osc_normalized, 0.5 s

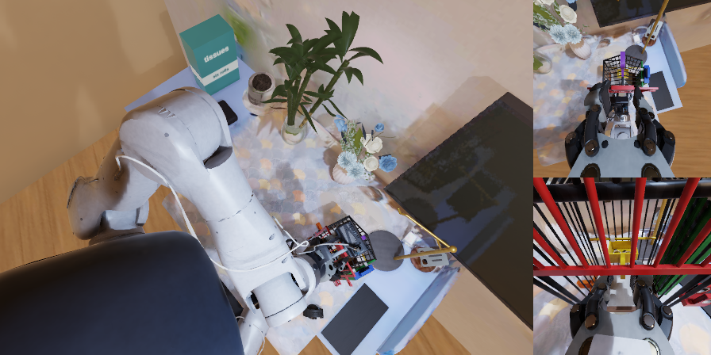R 476 -23 95, 100 3 -8, 3 -100 0, 29. L 420 -26 347, 74 4 -67, 5 -100 0, 36. Camera 230 -11 1020, 15 33 -93, 91 -41 0

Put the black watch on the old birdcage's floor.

[-0.228, -0.032, 0.002, -0.013, -0.001, 0.049, 0.50, 0.000, 0.000, 0.000, 0.000, 0.000, 0.000, 0.55]
